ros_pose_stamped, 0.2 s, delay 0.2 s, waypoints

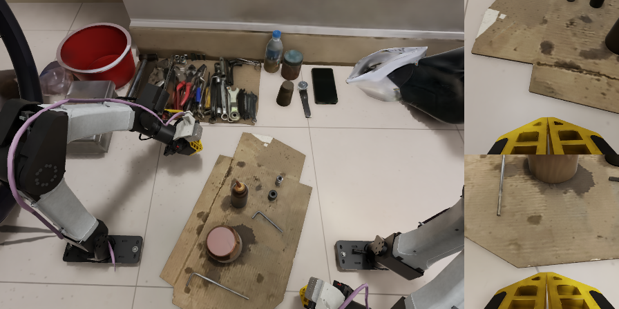R -92 -154 75, 35 70 -62, 90 -43 3, 0. L 282 122 77, -8 -77 -63, -100 8 2, 0. Camera -80 2 736, 46 3 -89, 2 -100 -2
right_pose: {position: {x: -0.0916, y: -0.1537, z: 0.0753}, orientation: {x: -0.757, y: -0.487, z: -0.374, w: 0.223}}
right_gripper: {position: 0.0000}
left_pose: {position: {x: 0.2824, y: 0.1219, z: 0.0766}, orientation: {x: 0.615, y: -0.661, z: 0.284, w: 0.322}}
left_gripper: {position: 0.0000}

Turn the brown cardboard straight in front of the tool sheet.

right_pose: {position: {x: -0.0957, y: -0.1547, z: 0.0537}, orientation: {x: -0.752, y: -0.475, z: -0.389, w: 0.238}}
left_pose: {position: {x: 0.2769, y: 0.1094, z: 0.0525}, orientation: {x: 0.583, y: -0.671, z: 0.294, w: 0.352}}
